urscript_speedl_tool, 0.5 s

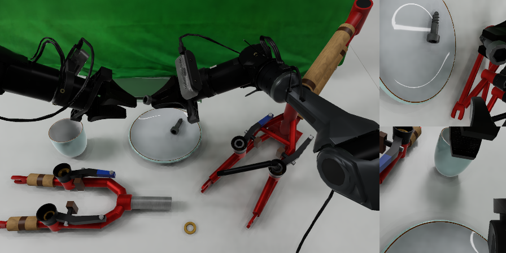R -56 407 435, -89 45 -3, -20 -34 92, 11. L -114 379 387, 79 57 23, 59 -81 -5, 36. Camera 536, 3 75 67, 100 -3 0

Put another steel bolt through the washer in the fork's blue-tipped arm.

speedl(in_tool([0.000, 0.000, 0.000, 0.00, 0.00, 0.00]), a=5) # right
rq_move(255) # right
speedl(in_tool([0.023, 0.005, 0.004, -0.10, 0.08, -0.27]), a=5) # left
rq_move(164) # left
